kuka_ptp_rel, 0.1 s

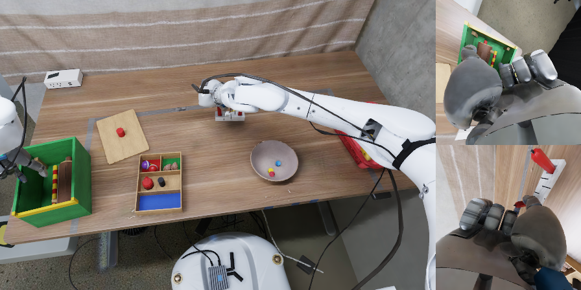R joints 15 -31 -84 -87 -61 9 40, 682 -31 151, 50 -49 -71, -69 -73 1, 11, tips -44 -152 230, -44 -170 230, -20 -142 134, 1 -143 131, 21 -149 124. L joints -46 74 114 -96 7 72 -69, 464 526 198, -49 -28 -82, 13 91 -39, 67, tips -73 127 220, -74 208 220, -32 149 122, -11 150 120, 9 156 113. Camera 68 86 850, 53 -10 -84, -18 -98 0

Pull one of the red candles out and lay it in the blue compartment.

R: PTP_REL {A1 -0.06, A2 -0.07, A3 -0.03, A4 -0.10, A5 -0.02, A6 -0.04, A7 0.00}
R: GRIP(0.0)
L: GRIP(69.7)
